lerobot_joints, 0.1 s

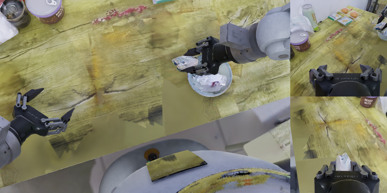R joints -127 -55 33 123 79 13 5, 321 -143 102, 22 53 -82, 92 -38 0, 37. L joints -26 14 100 -134 -53 21 10, 313 191 166, 45 -54 -71, -77 -64 0, 91. Camera 101 36 1003, 18 -6 -98, -30 -95 0
{"right_j1.pos": -126.9, "right_j2.pos": -54.5, "right_j3.pos": 33.3, "right_j4.pos": 123.4, "right_j5.pos": 79.4, "right_j6.pos": 13.4, "right_j7.pos": 4.8, "right_grip.pos": 37, "left_j1.pos": -25.6, "left_j2.pos": 14.4, "left_j3.pos": 100.3, "left_j4.pos": -134.4, "left_j5.pos": -53.4, "left_j6.pos": 20.8, "left_j7.pos": 10.4, "left_grip.pos": 89}

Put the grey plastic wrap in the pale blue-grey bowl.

{"right_j1.pos": -122.9, "right_j2.pos": -53.7, "right_j3.pos": 28.4, "right_j4.pos": 120.8, "right_j5.pos": 73.2, "right_j6.pos": 16.2, "right_j7.pos": -2.0, "right_grip.pos": 31, "left_j1.pos": -25.6, "left_j2.pos": 14.4, "left_j3.pos": 100.3, "left_j4.pos": -134.4, "left_j5.pos": -53.4, "left_j6.pos": 20.8, "left_j7.pos": 10.4, "left_grip.pos": 90}
